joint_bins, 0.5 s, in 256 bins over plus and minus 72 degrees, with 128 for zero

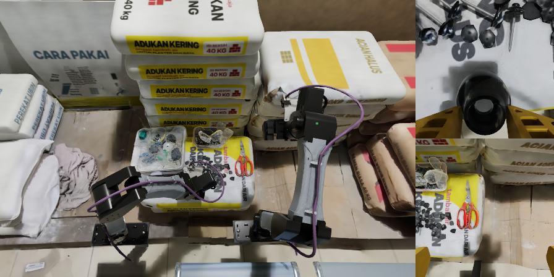R joints -13 76 97 -83 -5 -12, 273 -315 381, 47 -1 -88, 0 -100 2, 93. L joints -66 105 52 -26 -14 -55, 173 -11 61, 30 -7 -95, -17 -99 2, 32. Camera -113 -43 1036, 48 -3 -88, -2 -100 2

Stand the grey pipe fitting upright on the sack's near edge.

128 128 128 128 128 128 255 128 131 126 131 128 128 75
